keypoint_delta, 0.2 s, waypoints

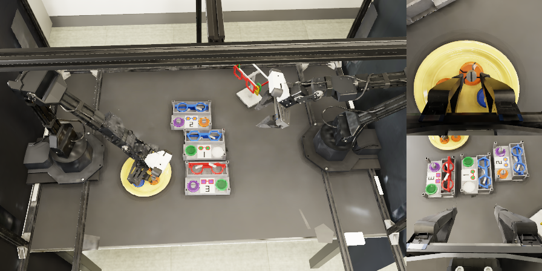R 182 963 659, -71 70 2, 3 0 100, 63. L -174 1152 528, 27 96 -13, -42 -1 -91, 26. Camera 1175, 0 86 52, 100 0 0

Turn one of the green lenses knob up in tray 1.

R499500500501501500501501500 L510440500498500496502500504
